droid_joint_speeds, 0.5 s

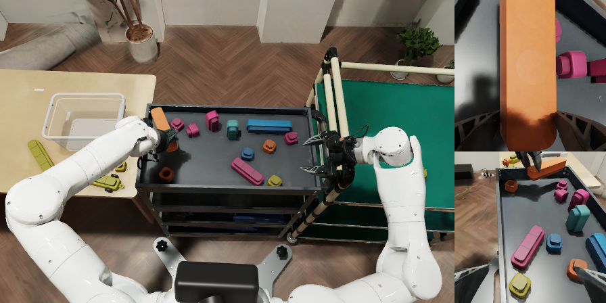R joints -37 -26 52 -77 32 16 86, 461 -253 300, 14 78 -61, 99 -15 4, 75. L joints -19 -42 39 -88 -171 16 36, 545 199 177, 41 -24 -88, 40 -82 41, 46. Camera 8 -3 1199, 45 0 -89, 4 -100 3

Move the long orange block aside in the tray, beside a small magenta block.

[0.00, 0.00, 0.00, 0.00, 0.00, 0.00, 0.00, 0.00, 0.03, 0.00, -0.03, 0.02, -0.02, -0.01, 0.03, 0.99]
